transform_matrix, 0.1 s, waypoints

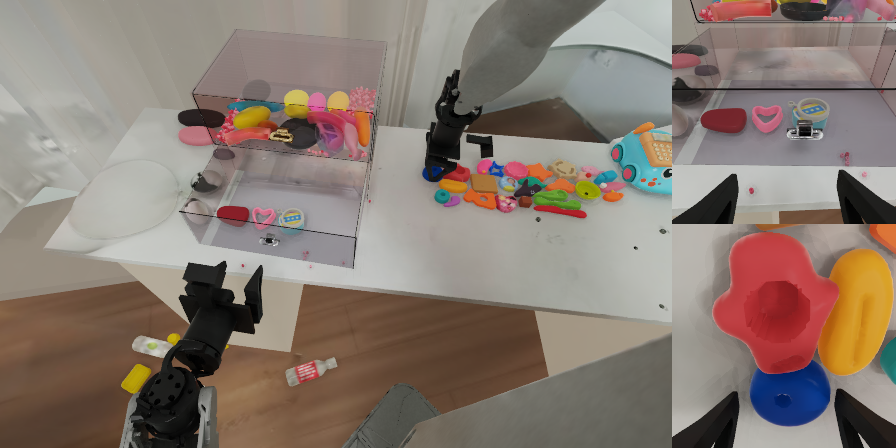R 422 -550 20, 3 2 -100, -54 84 0, 60. L 473 -56 102, 57 -79 -25, -81 -58 0, 61. Base. Head -45 55. Camera 186 4 597, 41 -39 -82, -70 -71 0
right matrix: -0.838 -0.545 0.028 0.422 -0.544 0.839 0.022 -0.550 -0.036 0.003 -0.999 0.020; gripper: 0.060
left matrix: 0.149 -0.812 0.565 0.473 -0.200 -0.584 -0.787 -0.056 0.968 0.004 -0.249 0.102; gripper: 0.061
base: 0.000 0.000 0.000
head: -0.783 0.963

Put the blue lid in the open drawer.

right matrix: -0.841 -0.541 0.025 0.421 -0.540 0.841 0.021 -0.552 -0.032 0.004 -0.999 0.013; gripper: 0.053
left matrix: 0.150 -0.812 0.564 0.473 -0.204 -0.584 -0.786 -0.055 0.967 0.003 -0.254 0.101; gripper: 0.063
base: 0.000 0.000 -0.001
head: -0.769 0.963
